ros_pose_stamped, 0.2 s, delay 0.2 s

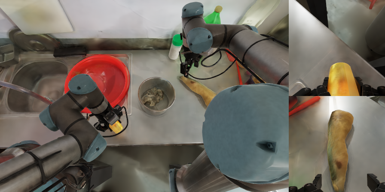R 516 -270 300, -24 -25 -94, -72 69 0, 84. L 257 124 233, -24 -20 -95, -70 71 3, 52. Camera 108 -2 938, 39 -3 -92, -2 -100 2
right_pose: {position: {x: 0.5159, y: -0.2697, z: 0.2999}, orientation: {x: 0.385, y: -0.906, z: 0.068, w: 0.164}}
right_gripper: {position: 0.0844}
left_pose: {position: {x: 0.2566, y: 0.1239, z: 0.2327}, orientation: {x: 0.375, y: -0.913, z: 0.047, w: 0.151}}
left_gripper: {position: 0.0517}

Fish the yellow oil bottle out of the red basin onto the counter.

right_pose: {position: {x: 0.5160, y: -0.2698, z: 0.3000}, orientation: {x: 0.385, y: -0.906, z: 0.068, w: 0.164}}
left_pose: {position: {x: 0.2585, y: 0.1218, z: 0.2392}, orientation: {x: 0.377, y: -0.907, z: -0.077, w: -0.172}}
left_gripper: {position: 0.0121}
